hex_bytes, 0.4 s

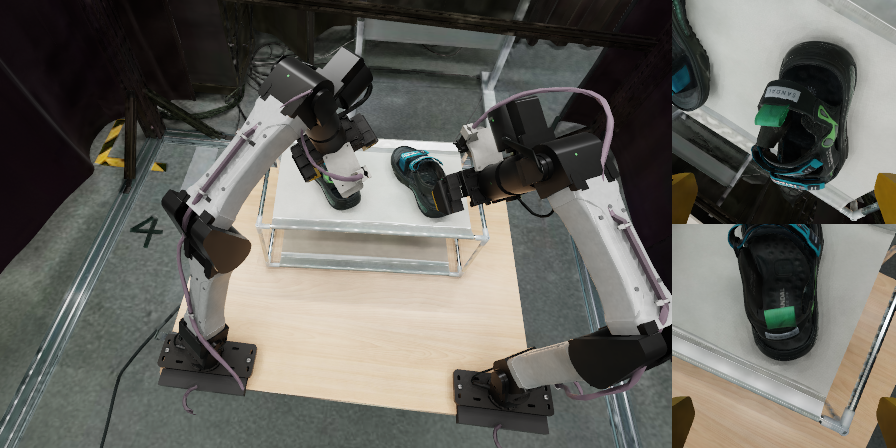R 256 593 442, -19 88 44, 93 2 36, 93. L 23 586 508, 24 92 30, -86 34 -38, 93. Camera 904, 2 85 53, 100 -3 0

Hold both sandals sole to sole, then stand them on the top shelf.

8008117FA7E880780A0007FD7FB7FD800800800000
